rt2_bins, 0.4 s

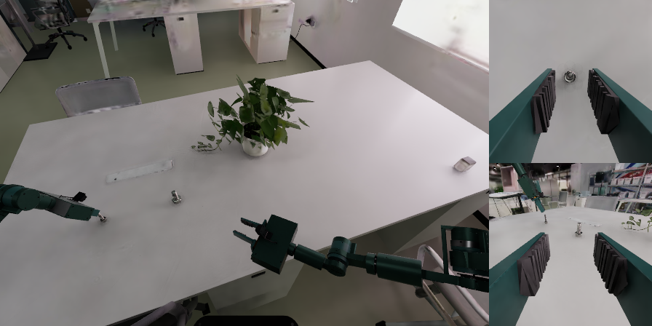R 402 16 150, 46 88 -14, 88 -47 0, 42. L 495 570 95, 37 -14 -92, -34 -94 0, 30. Base. Camera 59 2 853, 66 0 -75, 0 -100 0

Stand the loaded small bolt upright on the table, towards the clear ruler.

0 128 128 128 128 128 128 121 102 138 162 128 127 128 159 128 128 128
